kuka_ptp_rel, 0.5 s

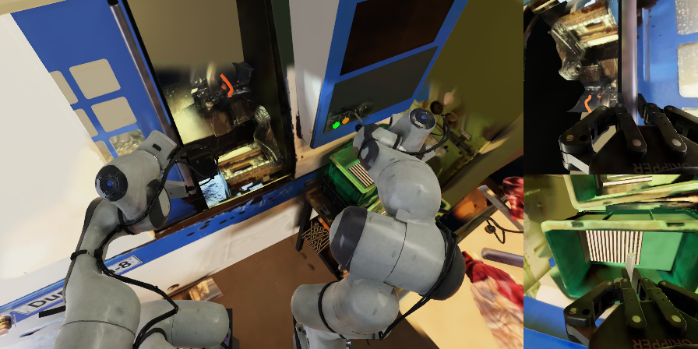R joints -14 -4 -16 -129 7 144 -63, 521 -492 292, 33 -9 -94, -42 88 -23, 11. L joints -6 -50 9 -155 -4 153 4, 462 230 483, 75 -11 -66, 3 99 -13, 24. Camera -101 -21 1164, 55 -1 -83, -7 -100 -3

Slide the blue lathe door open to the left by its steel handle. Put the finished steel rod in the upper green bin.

R: PTP_REL {A1 0.00, A2 0.06, A3 -0.03, A4 -0.03, A5 0.12, A6 0.17, A7 -0.19}
R: GRIP(0.0)
L: PTP_REL {A1 -0.16, A2 -0.10, A3 0.32, A4 -0.19, A5 -0.13, A6 0.36, A7 0.28}
L: GRIP(0.3)
